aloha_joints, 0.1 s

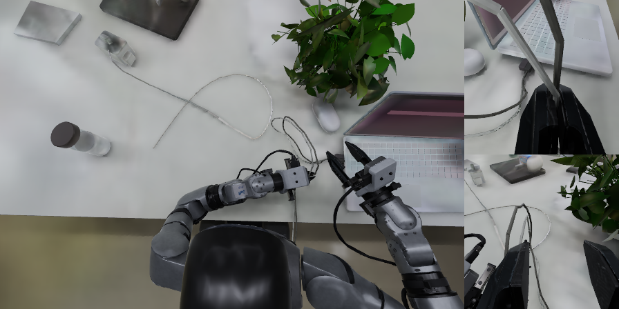R joints 63 -71 -48 -39 79 -4 20, 234 -211 237, 83 49 -26, 50 -87 -1, 43. L joints -37 9 -57 -17 -26 42 -2, 186 -188 109, 21 -93 -31, -97 -22 1, 3. Camera 135 10 732, 17 4 -98, 3 -100 -4
[-0.654, 0.152, -0.990, -0.292, -0.453, 0.740, -0.032, 0.04, 1.091, -1.242, -0.841, -0.678, 1.375, -0.073, 0.349, 0.54]

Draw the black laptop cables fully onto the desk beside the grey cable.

[-0.810, 0.159, -0.749, -0.526, -0.657, 1.110, -0.024, 0.00, 1.105, -1.154, -0.771, -0.411, 1.238, -0.162, 0.760, 0.55]
